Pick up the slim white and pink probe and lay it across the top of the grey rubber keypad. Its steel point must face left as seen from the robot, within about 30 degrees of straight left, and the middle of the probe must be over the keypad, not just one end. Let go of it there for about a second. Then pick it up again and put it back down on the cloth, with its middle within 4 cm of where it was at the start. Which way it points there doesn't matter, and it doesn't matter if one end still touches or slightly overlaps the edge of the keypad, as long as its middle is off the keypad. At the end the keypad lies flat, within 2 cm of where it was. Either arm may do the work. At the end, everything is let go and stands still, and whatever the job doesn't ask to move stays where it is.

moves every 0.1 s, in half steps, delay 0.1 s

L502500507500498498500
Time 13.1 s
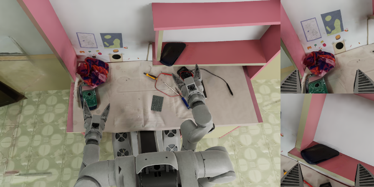C567 R554738387490536593592468522119e545763254 L436763351493536593596529496119e433725187

L507502512501498494500
L515502532501496488500
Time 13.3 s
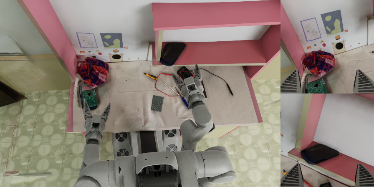C567 R554738387490536593592468522119e545763254 L437763352493535593596528496119e433726188

L524508547500494482500
L529504560502496482500
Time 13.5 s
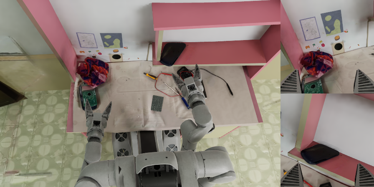C567 R554738387490536593592468522119e545763254 L439764355494536593597523497119e434732192

L529508567499498485500
L528508564499500487500
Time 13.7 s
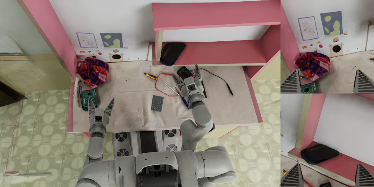C567 R554738387490536593592468522119e545763254 L442766361495536593599517498119e435740199

L530508565498504491500
L534514566495508495500
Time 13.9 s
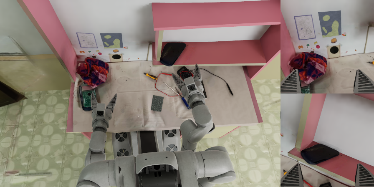C567 R554738387490536593592468522119e545763254 L445767367497537593599513498119e435748207

L537514567495510495500
L524506545497506497500
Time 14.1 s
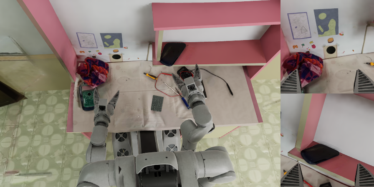C567 R554738387490536593592468522119e545763254 L449769374500539592599511495119e434754216

L527508543493510502500
L539518551490518506500
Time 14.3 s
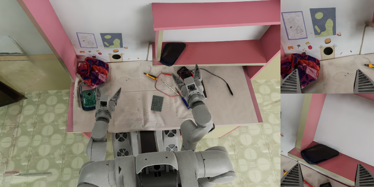C567 R554738387490536593592468522119e545763254 L452770379504542591599511491119e431758227

L540516557490520508500
L541516551488524514500
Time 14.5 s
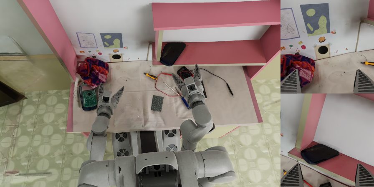C567 R554738387490536593592468522119e545763254 L455772383508545589598512485119e428760234

L544516548488530518500
L539514536487530521500
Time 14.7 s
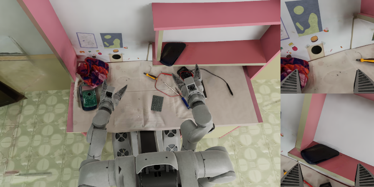C567 R554738387490536593592468522119e545763254 L460775387514549586596516475119e423760245

L532512528487530521500
L528508519489530522500
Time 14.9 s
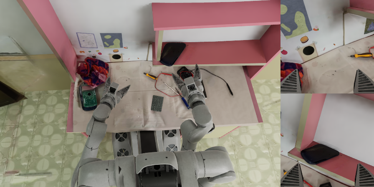C567 R554738387490536593592468522119e545763254 L465777390520555581591521464119e416757256

L523506516488528524500
L522508509486528525500e391370603
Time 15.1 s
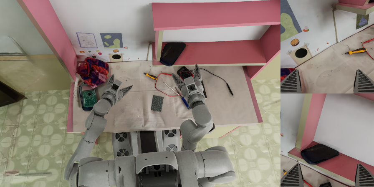C567 R554738387490536593592468522119e545763254 L470778391525560576584525452119e408751265

L507504512487526528500e406358609
L506504508486530532500e428356610
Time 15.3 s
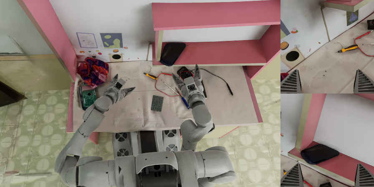C567 R554738387490536593592468522119e545763254 L475780391529565570577527443119e400741273

L493490519492528533500e453368600
L496480524495526528500
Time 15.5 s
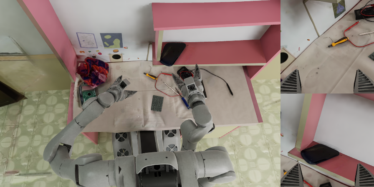C567 R554738387490536593592468522119e545763254 L477784389530572562567531432119e394729284

L511482515494528523500
L510480517497528522500
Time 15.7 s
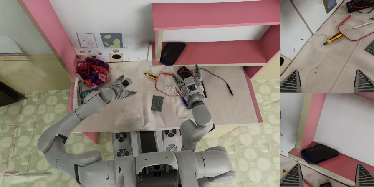C567 R554738387490536593592468522119e545763254 L479785388530578555556533424119e392719293

L513478515497528522500
L515478514495530521500e513404565
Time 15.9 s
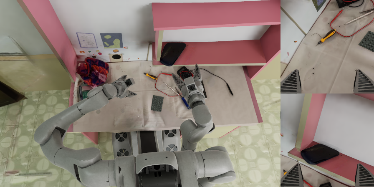C567 R554738387490536593592468522119e545763254 L481786387529582549544534417119e393710300

L520476513495530519500e518404562
L518470519498530518500
